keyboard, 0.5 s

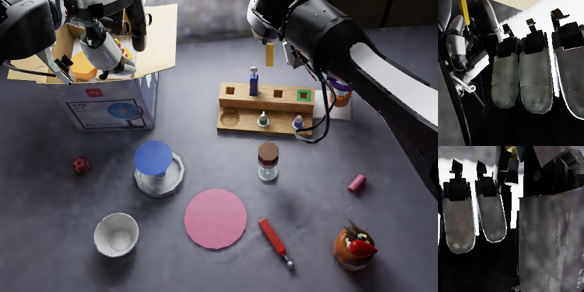R 37 569 509, -48 87 7, -18 -2 -98, 12, tips 40 89 65, 43 52 70, 22 73 5, 37 71 -9, 48 71 -25. L -158 509 422, 73 65 -22, 28 1 96, 23, tips 45 -95 69, 44 -46 72, 22 -72 11, 34 -72 -3, 47 -70 -18. Camera 712, -7 88 47, 100 8 0

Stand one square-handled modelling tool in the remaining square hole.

R> a42 f1 s17 x12 L> z6
